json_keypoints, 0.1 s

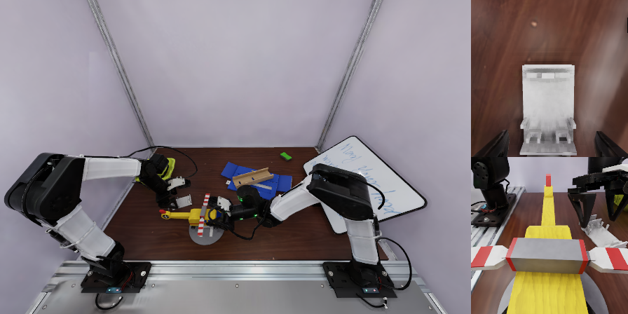R 166 102 76, 0 94 -33, 100 0 0, 44. L 280 284 40, 10 -32 -94, -94 -33 1, 77. Camera -171 0 651, 78 1 -63, 0 -100 -1
{"right": {"points": [165.8, -11.2, 115.3, 133.7, 102.1, 75.8, 197.6, 102.2, 76.1]}, "left": {"points": [267.6, 322.6, 152.6, 233.9, 268.5, 40.0, 325.5, 300.3, 39.1]}}

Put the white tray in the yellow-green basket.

{"right": {"points": [170.1, -12.4, 86.2, 159.9, 100.3, 44.9, 179.9, 100.3, 44.9]}, "left": {"points": [270.5, 322.1, 134.6, 237.7, 268.3, 21.5, 329.6, 300.3, 21.5]}}
